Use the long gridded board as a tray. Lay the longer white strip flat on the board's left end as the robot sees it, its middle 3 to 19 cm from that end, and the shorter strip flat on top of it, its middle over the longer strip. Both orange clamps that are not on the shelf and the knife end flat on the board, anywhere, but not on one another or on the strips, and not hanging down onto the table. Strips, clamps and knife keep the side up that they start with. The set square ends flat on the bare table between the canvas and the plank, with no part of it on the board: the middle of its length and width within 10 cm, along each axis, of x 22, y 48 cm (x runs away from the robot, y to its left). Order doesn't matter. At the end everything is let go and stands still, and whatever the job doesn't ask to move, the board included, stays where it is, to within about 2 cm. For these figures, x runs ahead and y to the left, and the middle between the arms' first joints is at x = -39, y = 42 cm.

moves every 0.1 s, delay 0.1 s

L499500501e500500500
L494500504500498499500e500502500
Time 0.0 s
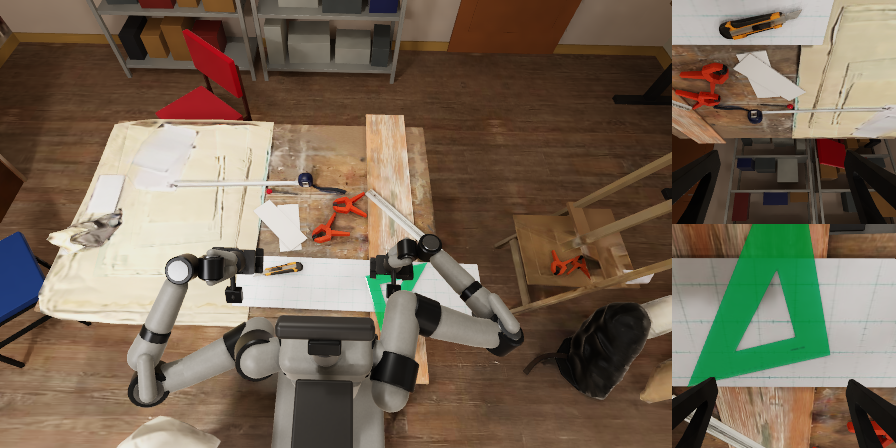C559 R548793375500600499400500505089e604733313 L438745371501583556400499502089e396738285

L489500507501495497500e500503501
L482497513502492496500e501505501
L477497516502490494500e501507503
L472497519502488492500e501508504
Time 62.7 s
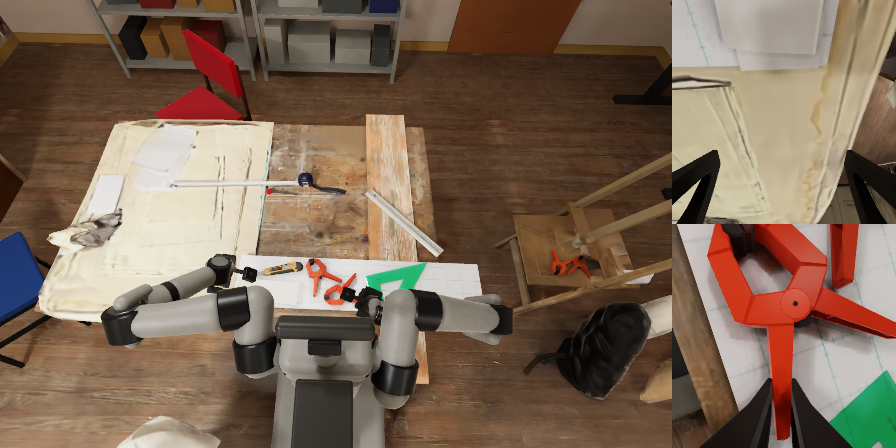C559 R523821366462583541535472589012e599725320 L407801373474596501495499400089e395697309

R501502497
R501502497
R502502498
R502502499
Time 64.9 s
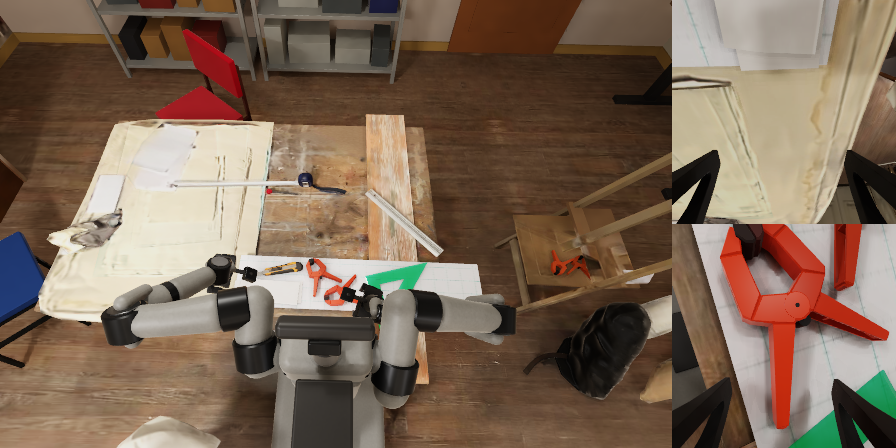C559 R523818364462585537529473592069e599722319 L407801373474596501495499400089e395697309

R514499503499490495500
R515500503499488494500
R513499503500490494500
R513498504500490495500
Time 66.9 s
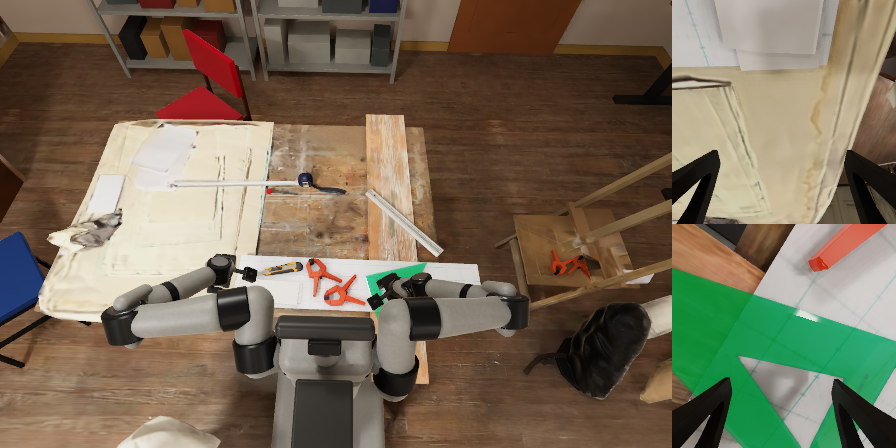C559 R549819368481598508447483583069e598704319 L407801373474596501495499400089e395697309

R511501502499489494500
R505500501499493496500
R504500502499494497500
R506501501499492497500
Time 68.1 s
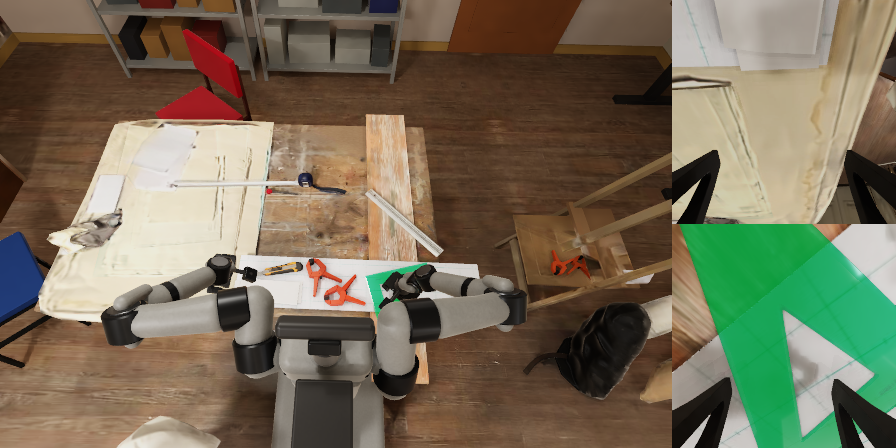C559 R558820369493600502424494565069e597703321 L407801373474596501495499400089e395697309

R503500502500495497500
R504500501499495497500
R502501501499496498500
R502501501500496499500
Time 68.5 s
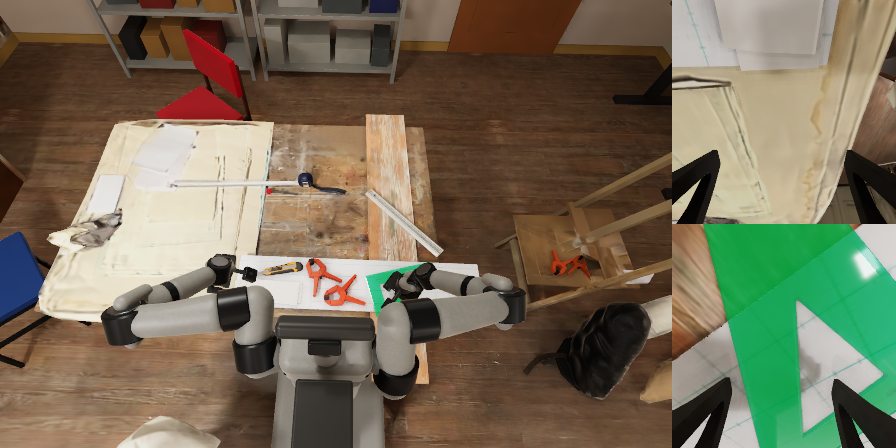C559 R560820369497600501420497560069e596703322 L407801373474596501495499400089e395697309

R502500501499495498500
R504500502499495498500
R504500503500495497500
R504500502500495497500
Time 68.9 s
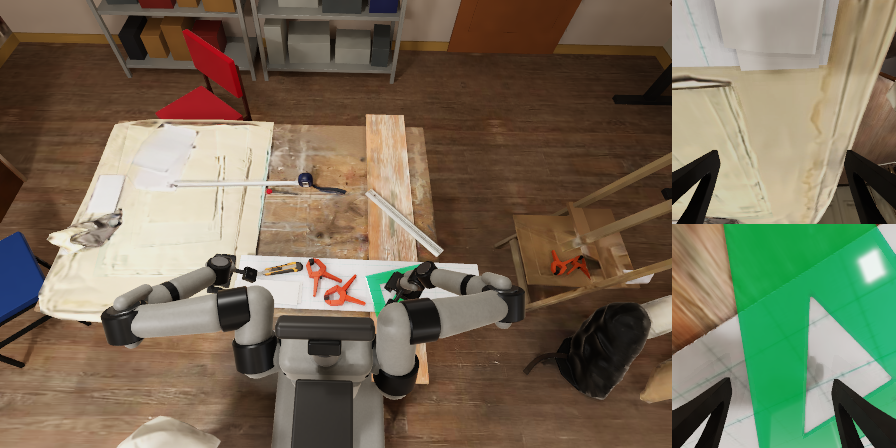C559 R561820369498600500417499556069e596703323 L407801373474596501495499400089e395697309

R501500501500497499500
hold
hold
hold
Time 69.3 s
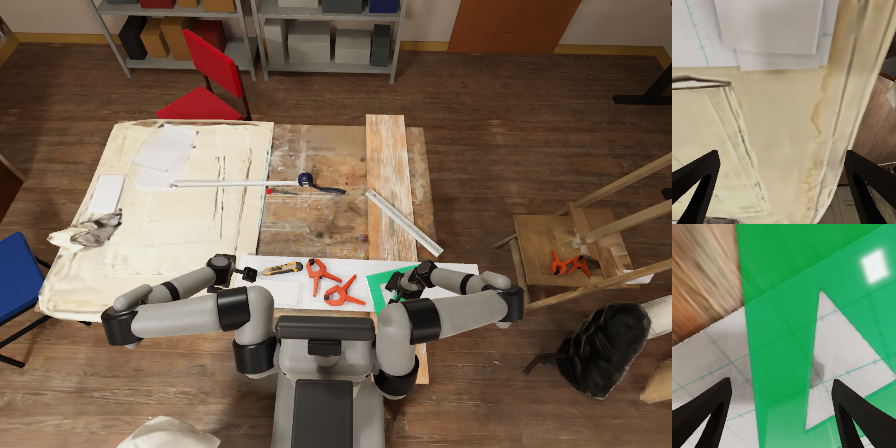C559 R562820370500600500415500553069e596703323 L407801373474596501495499400089e395697309

R500502501
R500504502
R501505502
R500504502
R498505502
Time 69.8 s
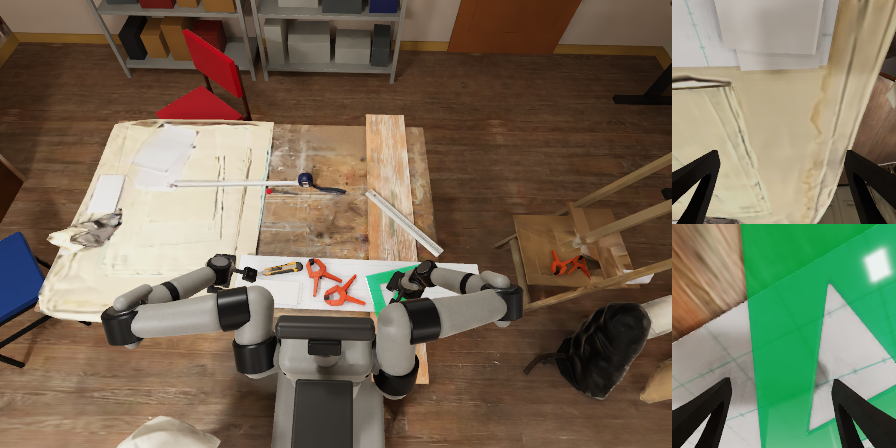C559 R563821370502600500415501553069e596703324 L407801373474596501495499400089e395697309

R498504503
R497504502
R497504503
R497505503
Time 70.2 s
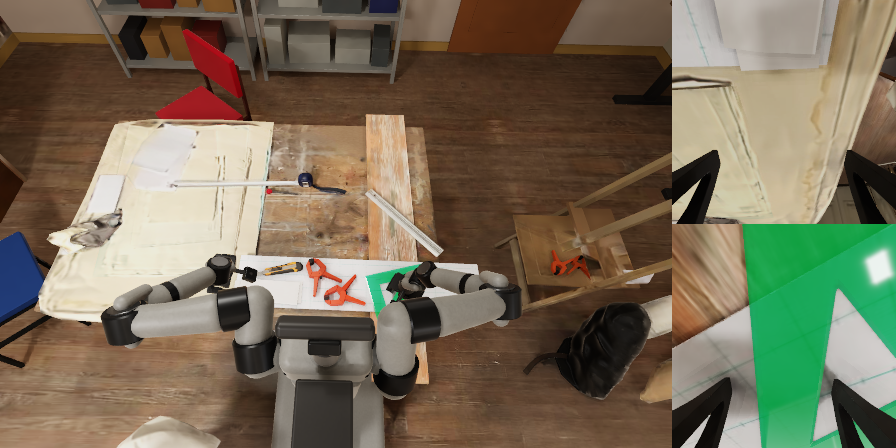C559 R564823370502600499415502553069e596704324 L407801373474596501495499400089e395697309

R500500500500500500500
R500500500
R499499500
R499499501
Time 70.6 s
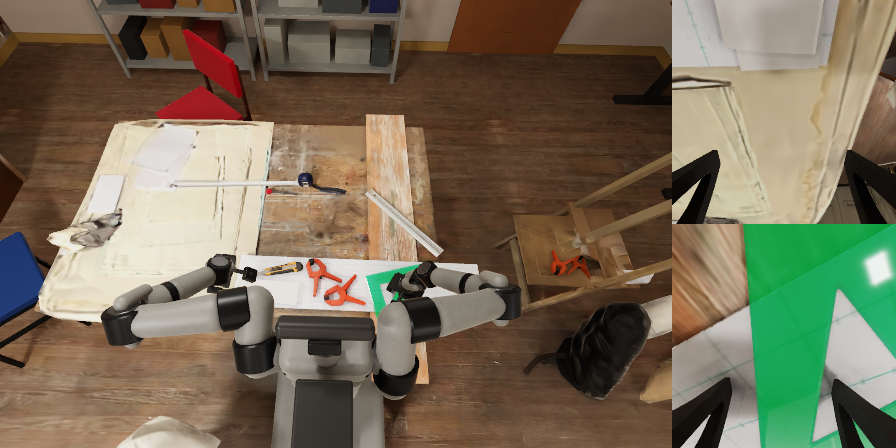C559 R564823370501600499415501552069e596704324 L407801373474596501495499400089e395697309

R500498501
R499497501
R499496501
R499497500
R499498500
R498498500
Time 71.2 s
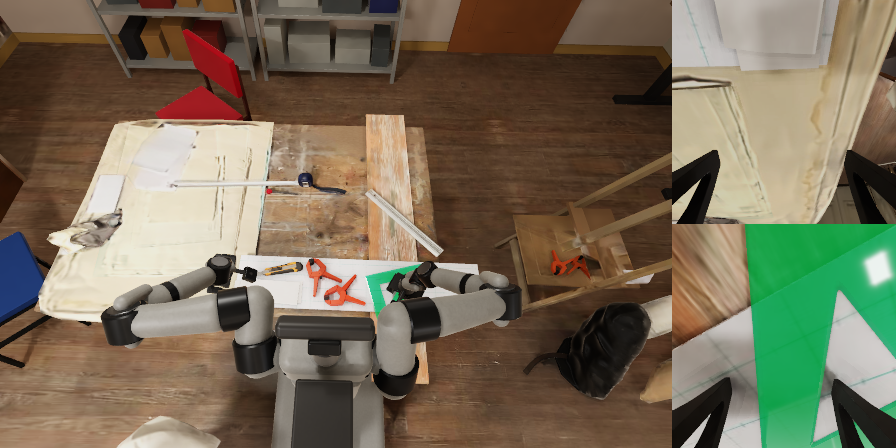C559 R564823370501600499415501553069e596704324 L407801373474596501495499400089e395697309

R498498500
R498498500500500500460
R500499501500500500460
R500499501500501500460
R500500501500501500460
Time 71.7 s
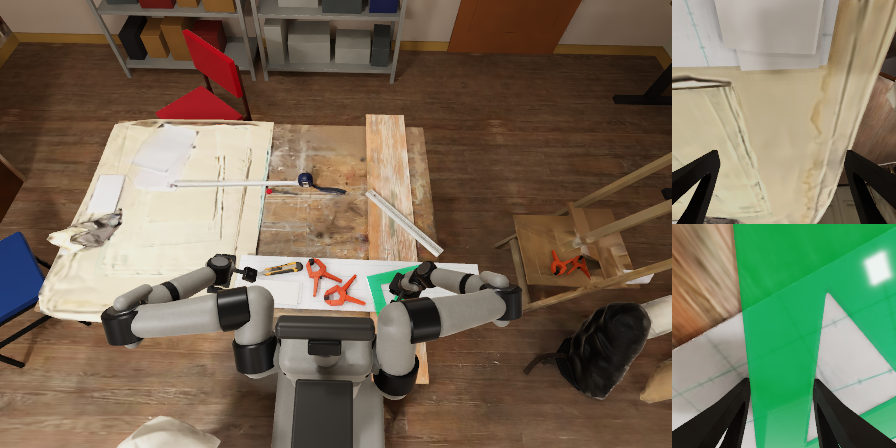C559 R563823369501600499415501552043e596704324 L407801373474596501495499400089e395697309

R501500500500500500460
R500500500501500500460
hold
hold
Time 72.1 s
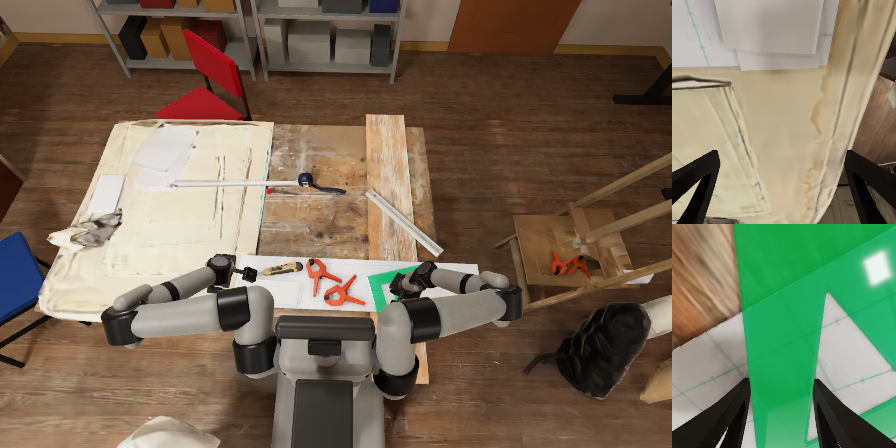C559 R564823369501600499415501553043e596704324 L407801373474596501495499400089e395697309

hold
hold
R500482500
R500463500
R502447502
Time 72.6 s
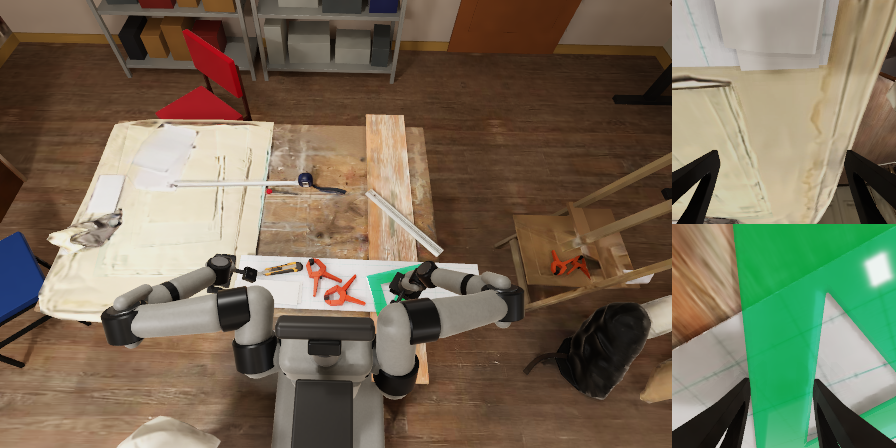C559 R563819369501600500415501552043e596701322 L407801373474596501495499400089e395697309

R503443502
R502450501
R502458501
R501476501
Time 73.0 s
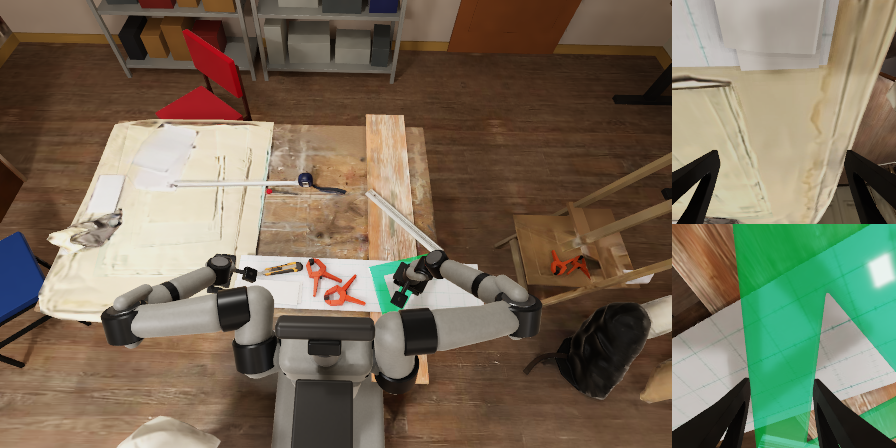C559 R564799369502600500415502552043e596690312 L407801373474596501495499400089e395697309

R500490502
R499498500
hold
hold
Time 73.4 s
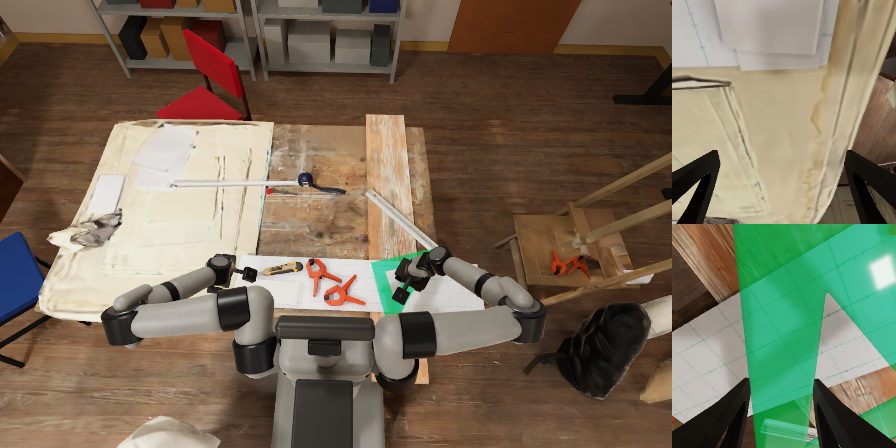C559 R564794370502600501415501553043e596688309 L407801373474596501495499400089e395697309

hold
hold
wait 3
R500500504e500501503
R501503513501500498490e499504510
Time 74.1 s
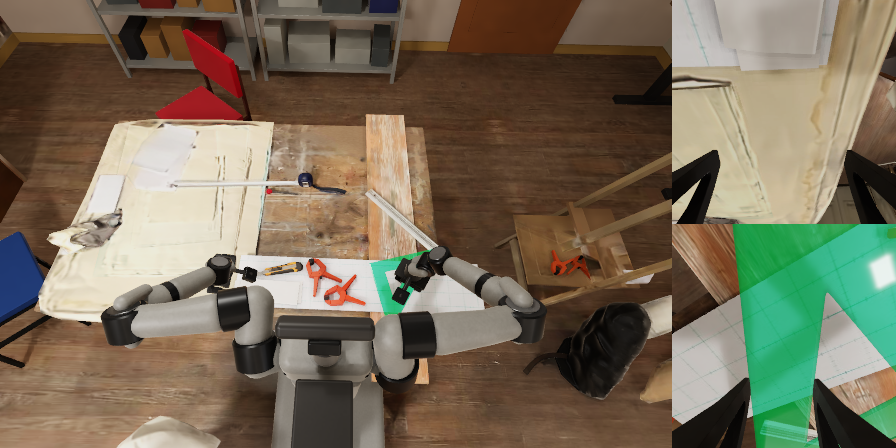C559 R564794370502600500415501552043e596688310 L407801373474596501495499400089e395697309

R501506527503501495490e497508520
R500510542505502492490e495513531
R495511554508503491490e491517538
R487512562509504492490e487522544
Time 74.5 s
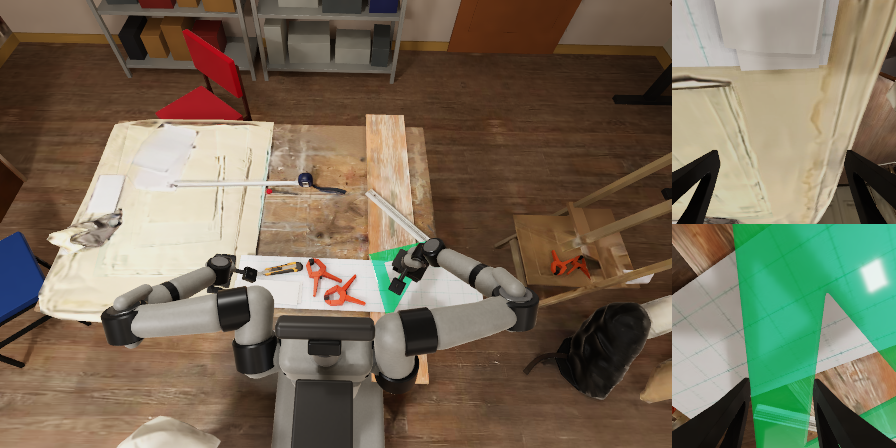C559 R564796382508600505416504555043e595692318 L407801373474596501495499400089e395697309

R478513567510505493490e482527548
R467512571511507494490e476532550
R455512569511509496463e470536549
R444511563510511500483e464539547
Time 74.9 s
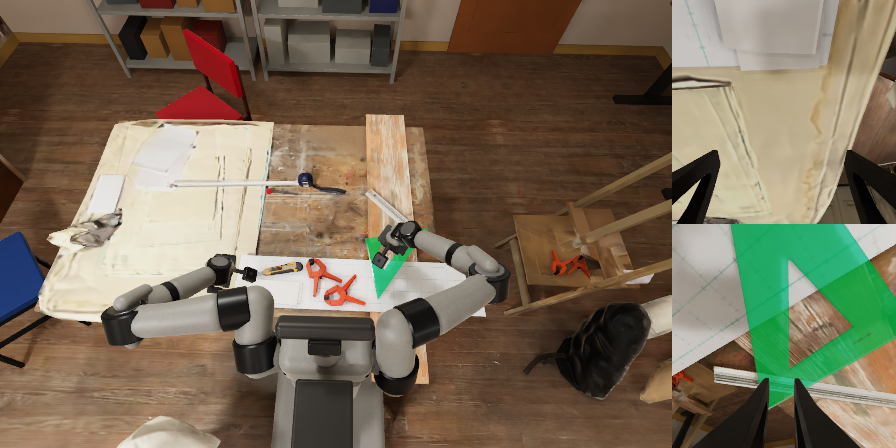C559 R555799410519597518423504564008e588702336 L407801373474596501495499400089e395697309

R436511555508513503500e459541542
R500500500500500500500
R500500500500500500500
R514501510502506498500
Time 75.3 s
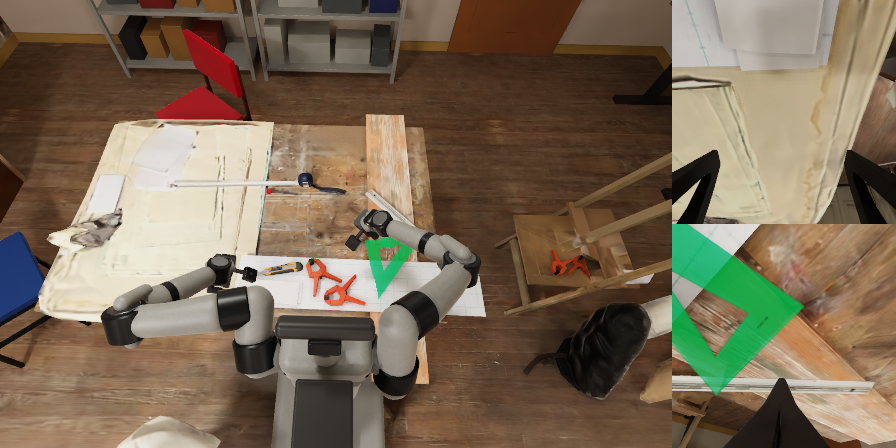C559 R541801422519596522428498569000e579712347 L407801373474596501495499400089e395697309

R491499516503504501500
R488501499
hold
hold
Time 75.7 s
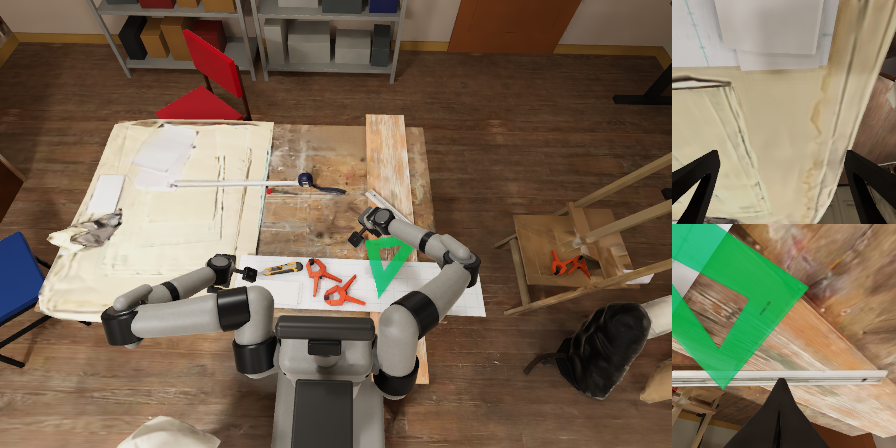C559 R541800426520595523432496573000e579712348 L407801373474596501495499400089e395697309

hold
R503504499e500501500
R510512496498497500500e502501498
R521521492494494501500e504502497
R534528487492493502500e507502494
R542533480491494504500e509503492
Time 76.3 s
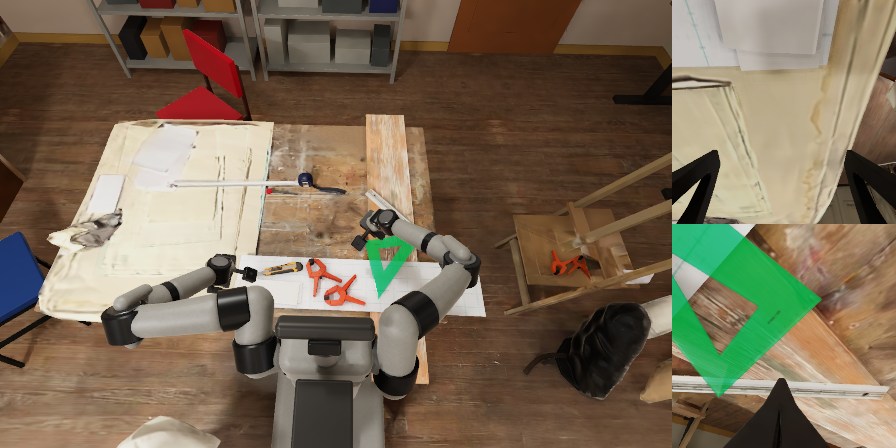C559 R545805424517597520426499567000e580712347 L407801373474596501495499400089e395697309

R541533473489494506500e509503492
R538528470489495507500e508503493
R533522471490496508500e507502493
R525515475492498507500e506502495
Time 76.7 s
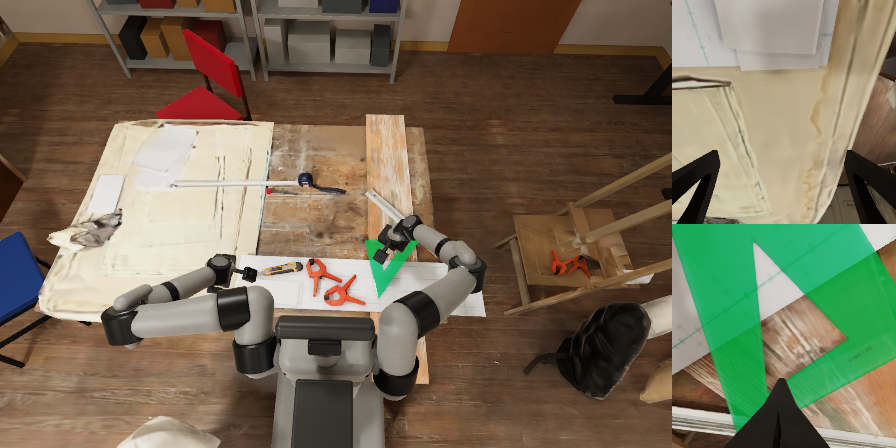C559 R559816413507600507419502559000e583713344 L407801373474596501495499400089e395697309

R517509484495500504500e504502496
R507504493498501502500e502501499
R502502499
hold
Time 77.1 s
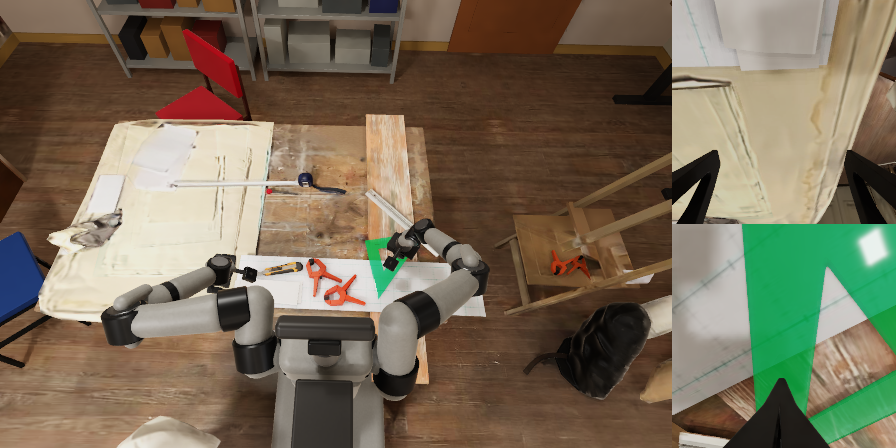C559 R564820407502600500418501557000e584714343 L407801373474596501495499400089e395697309

R502501500
hold
hold
hold
hold
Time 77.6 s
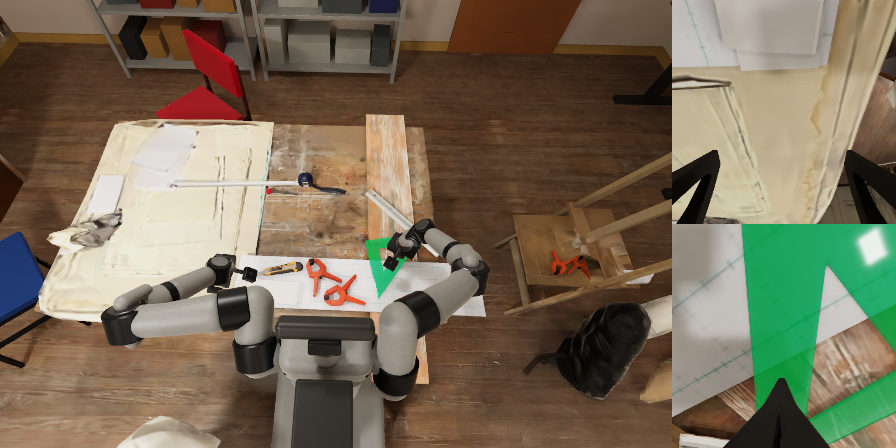C559 R564820407502600501418501558000e584714343 L407801373474596501495499400089e395697309

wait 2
R500500501500500500540
R500500500500500500540
R500500500500500500540
R499500500500499500540
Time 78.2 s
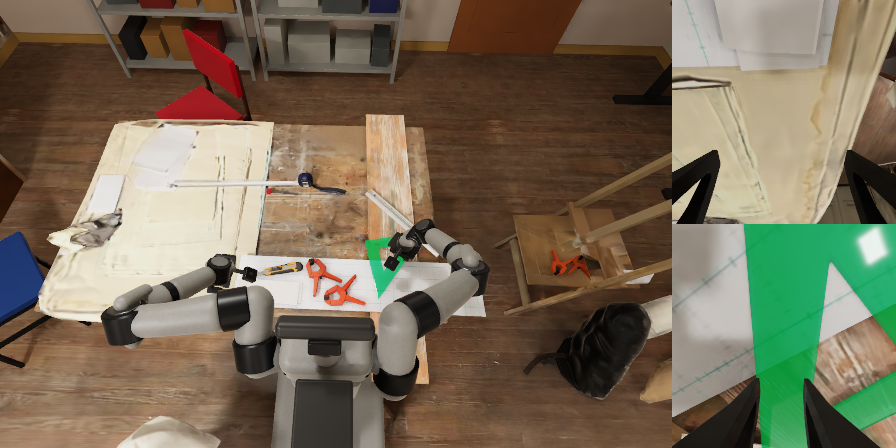C559 R565820407502600501419501558036e584714343 L407801373474596501495499400089e395697309

R499500500500499500527
R500500500500500500512
hold
hold
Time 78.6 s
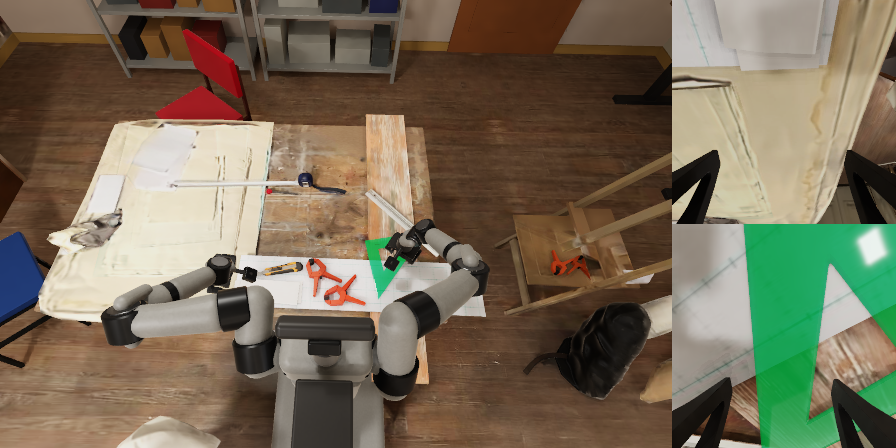C559 R565820407502600500419501558069e584714343 L407801373474596501495499400089e395697309

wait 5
R500502500
R499504500
R499505500
R499505500
R499505501
R500505501
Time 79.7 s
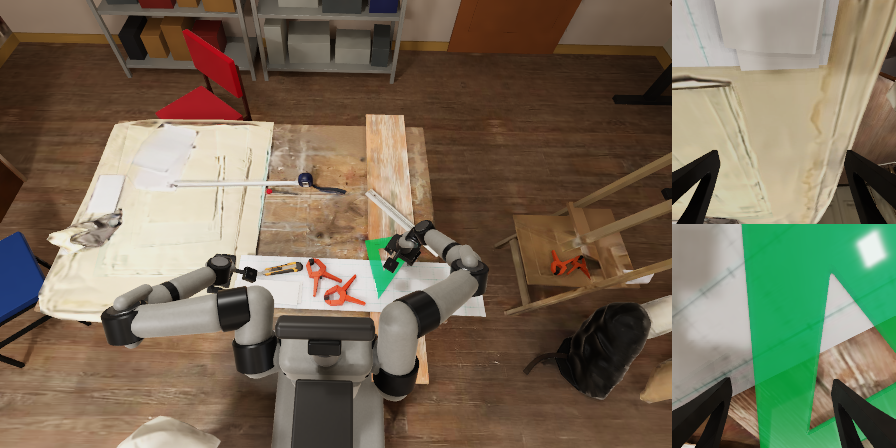C559 R564821406501600500419501558069e584715343 L407801373474596501495499400089e395697309

R501506501
R501505502
R501506502
R500506502
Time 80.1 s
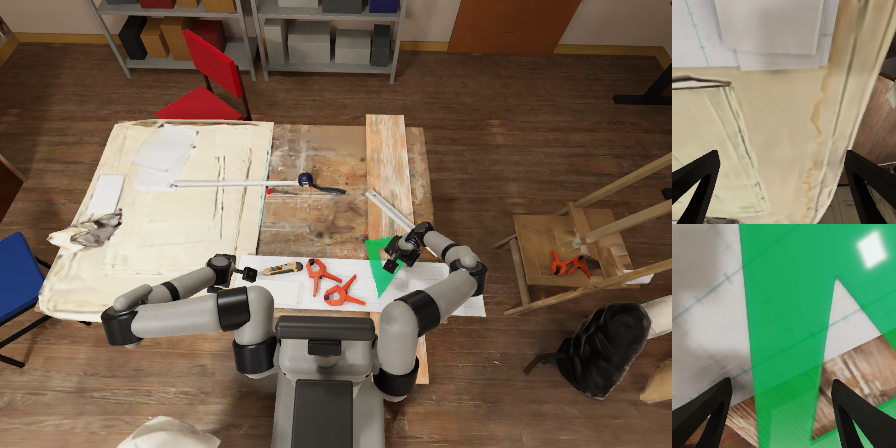C559 R564823406501600499419501558069e584716343 L407801373474596501495499400089e395697309

R500500500
R500500500
R500498501
hold
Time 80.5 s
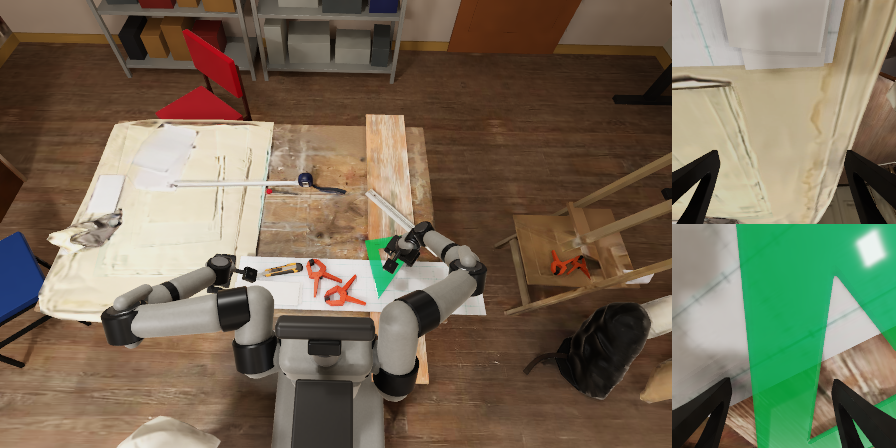C559 R564823406501600500419501558069e584716343 L407801373474596501495499400089e395697309

hold
hold
hold
hold
hold
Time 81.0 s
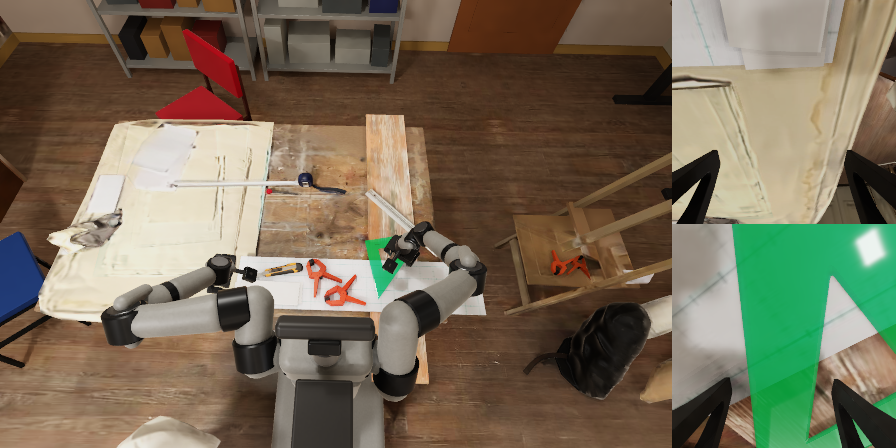C559 R564823407501600500419501558069e584716343 L407801373474596501495499400089e395697309

R500500500500500500460
R500500500500500500460
R500500500500500500460
R500500500500500500460
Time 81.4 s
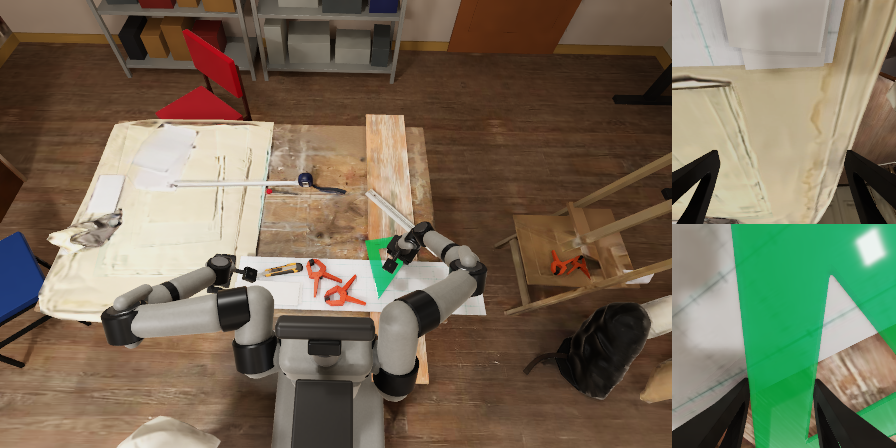C559 R564823407501600500419501558043e584716343 L407801373474596501495499400089e395697309

R500500500500500500460
R500499500500500500460
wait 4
R500482500
R500463500
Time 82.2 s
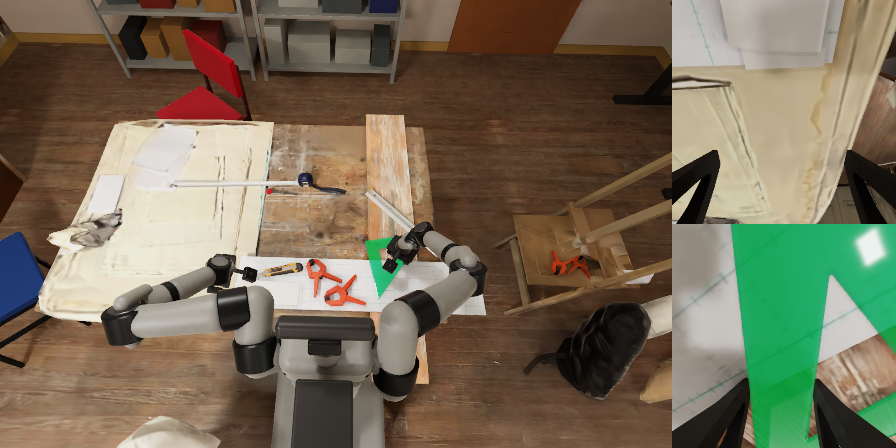C559 R564823406501600500419501558043e584714343 L407801373474596501495499400089e395697309

R501446504
R503439506
R502446503
R502457500
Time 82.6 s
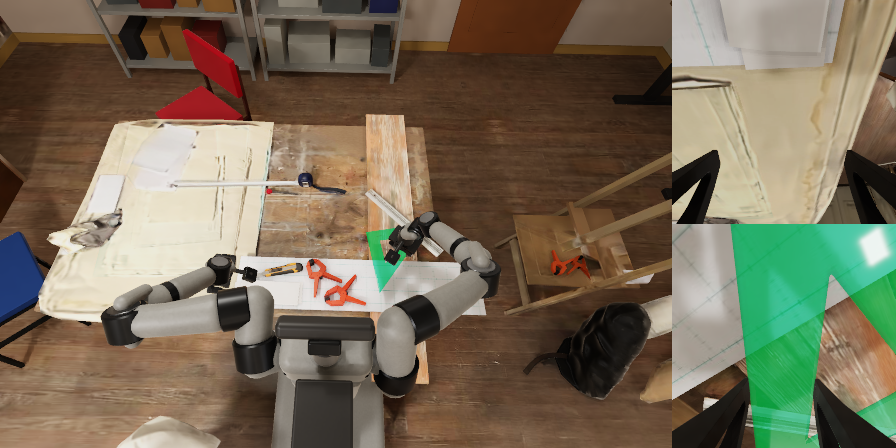C559 R564803407501600501419500559043e587704338 L407801373474596501495499400089e395697309

R501477499
R500492499
R499500498
R499501497
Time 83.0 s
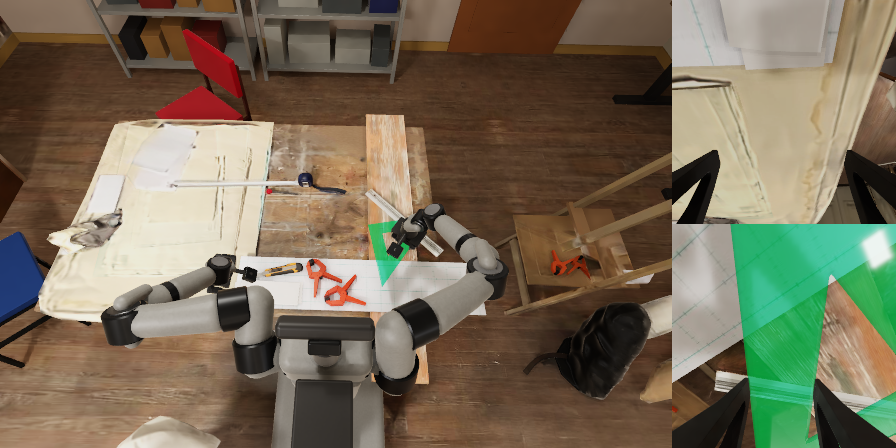C559 R564795407502600502419500559043e588698336 L407801373474596501495499400089e395697309

R499501498
R499500498
hold
hold
hold
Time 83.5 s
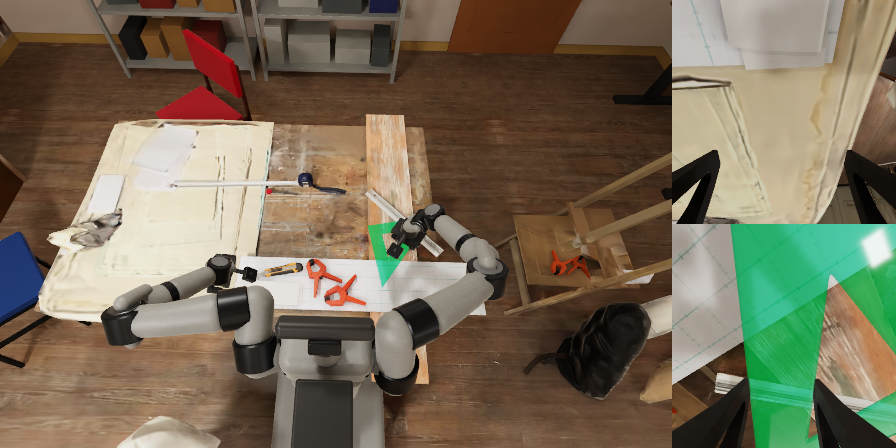C559 R564795407501600501419501558043e588699336 L407801373474596501495499400089e395697309

R498501503e499502503
R492504511501498498490e496507508
R484509522503497496490e491514516
R472512535506496495490e485522523
R462515543508497495490e480529527
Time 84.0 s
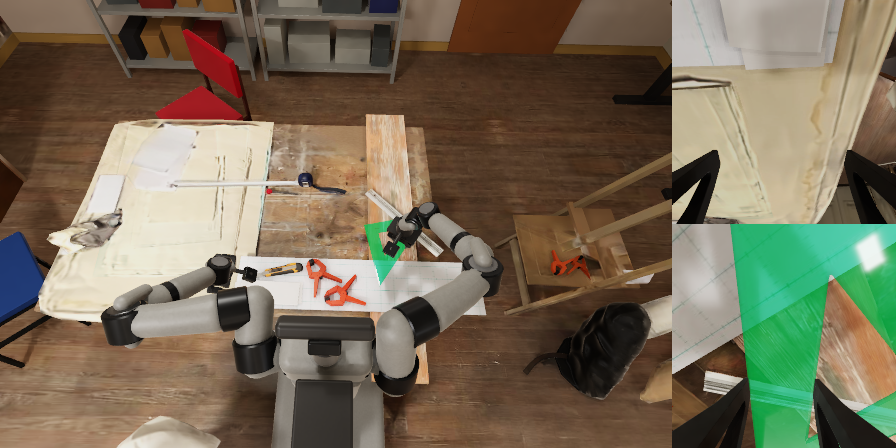C559 R560797412505600503417502556043e585703340 L407801373474596501495499400089e395697309

R452518546510499495490e475535529
R443518547511501496490e470541529
R434517545510503499490e464545527
R430516542510506501490e458548524
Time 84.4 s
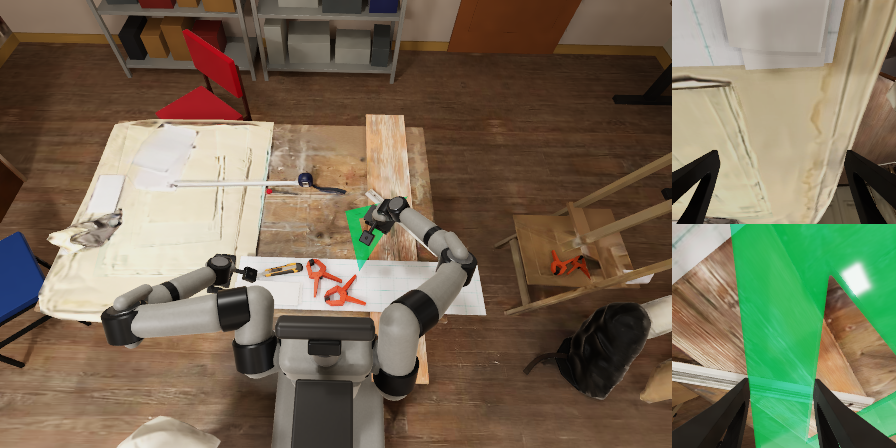C559 R542803431512598516417500556043e575717351 L407801373474596501495499400089e395697309

R429516535508510503490e454549518
R430516526506514506490e450548513
R434516517503517507490e449544507
R442517507500519508490e448539502
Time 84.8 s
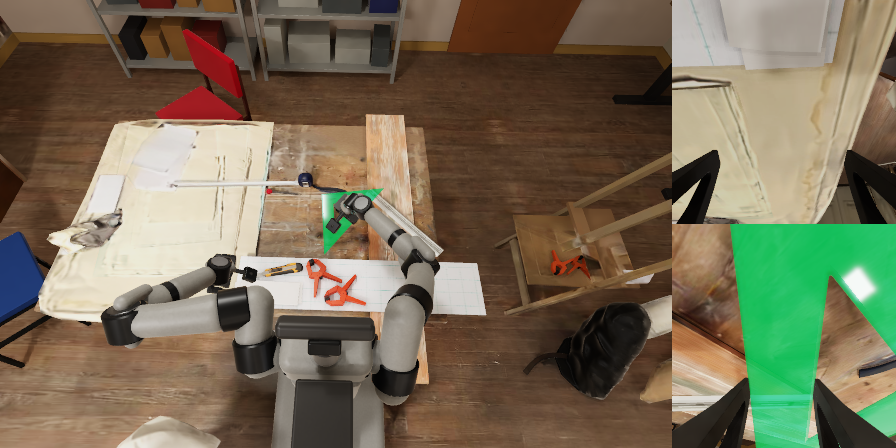C559 R516808446511596525428490569043e558735358 L407801373474596501495499400089e395697309

R448519498496520509490e450534498
R454521490493521509490e451528494
R460522483491521508490e455522493
R463521478490518507490e460517492
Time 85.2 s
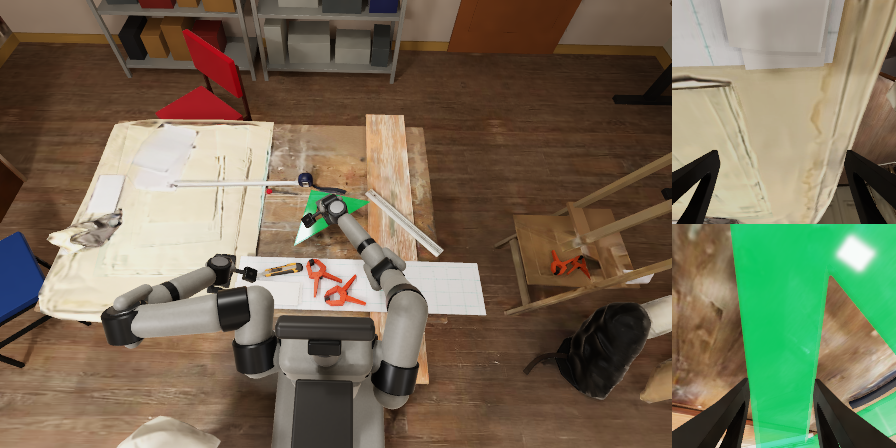C559 R498815445507598517452488587043e539748358 L407801373474596501495499400089e395697309

R469518477490516506490e466512492
R475515479491513505490e472508493
R481511483492510504490e479505495
R489506490495507502490e487502497
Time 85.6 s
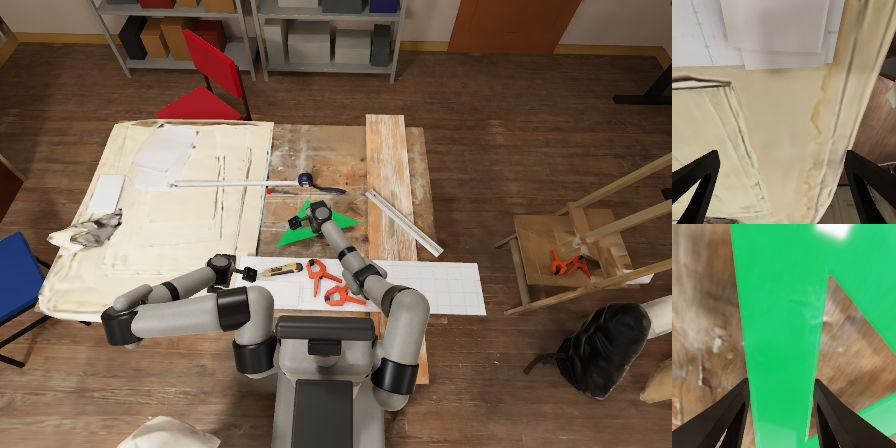C559 R487822437501600503471497596043e527752355 L407801373474596501495499400089e395697309

R495502496498503500490e495500499
hold
R502500501
R502500501
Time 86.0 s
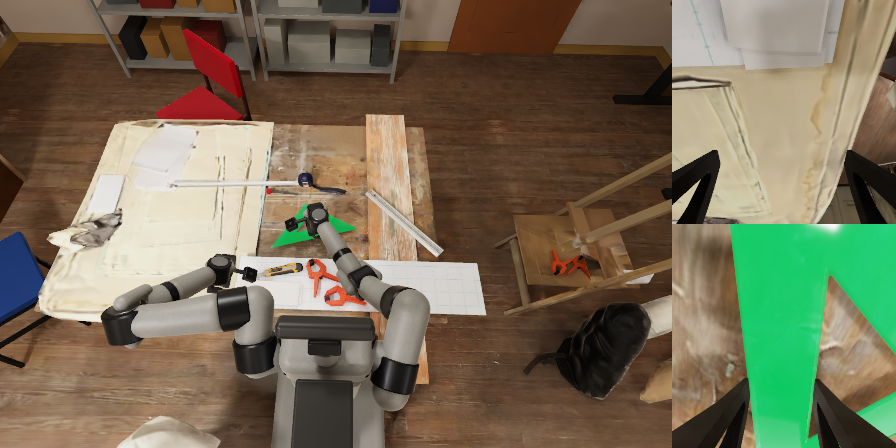C559 R484823435499600499474500597043e523753354 L407801373474596501495499400089e395697309

R502500501
hold
hold
hold
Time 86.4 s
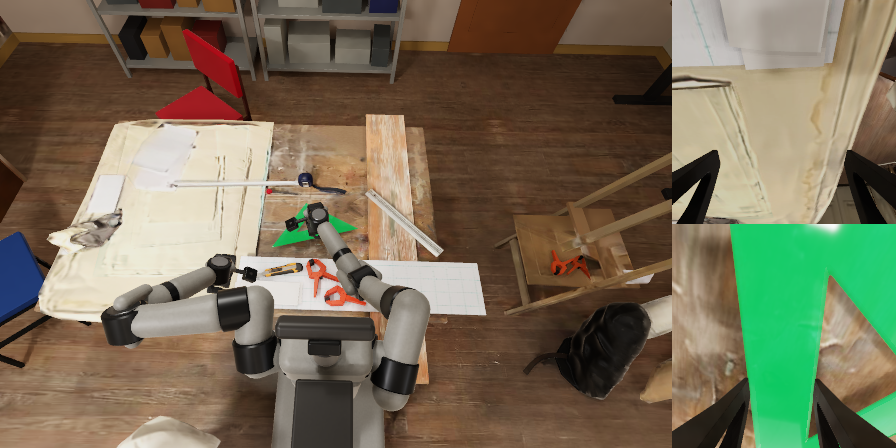C559 R484823435500600499475500597043e523753354 L407801373474596501495499400089e395697309

R501502500
R500504500
R500505501
R499504502
R499502503
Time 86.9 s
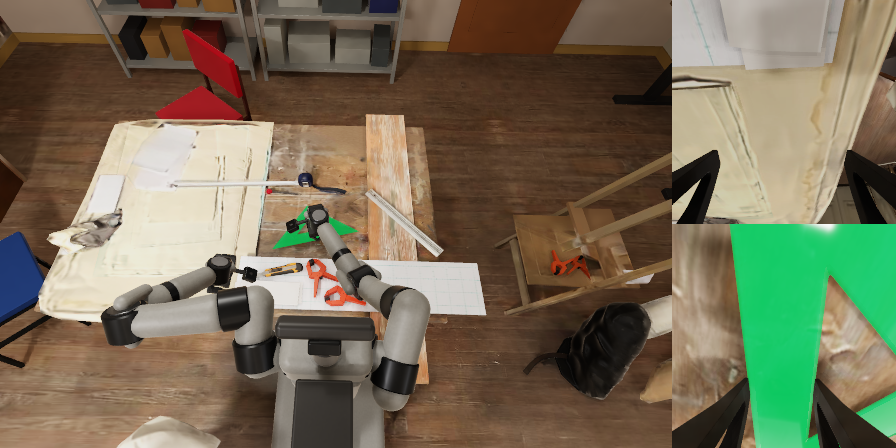C559 R485826434500600497476503597043e523752355 L407801373474596501495499400089e395697309

R498501503
R498503503
R499504503
R499503501
